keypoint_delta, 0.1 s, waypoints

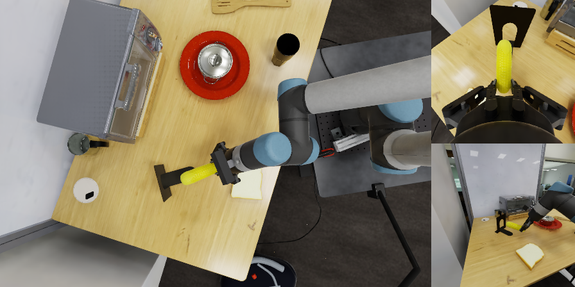R 5 820 -34, -46 87 -18, -38 -1 92, 32. Camera 921, 0 100 5, 100 0 0

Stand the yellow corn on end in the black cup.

R511449543532523559553521499
